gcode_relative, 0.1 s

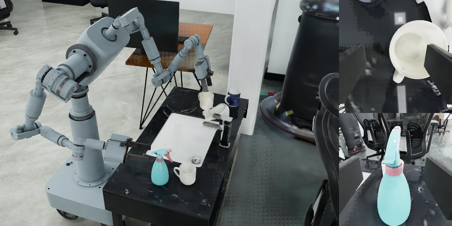R 412 -375 165, 96 25 -14, 25 -97 0, 71. L 504 349 130, 28 -1 -96, -5 -100 0, 70. Camera 922 -1472 1206, -28 78 -56, 94 34 0

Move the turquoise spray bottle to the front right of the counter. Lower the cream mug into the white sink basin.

T1 G91 G1 X13.0 Y3.5 Z-3.9 A0.0 B0.0 C-0.5 S62.8
T2 G91 G1 X1.4 Y-0.5 Z-12.2 A-0.2 B0.1 C0.0 S41.6
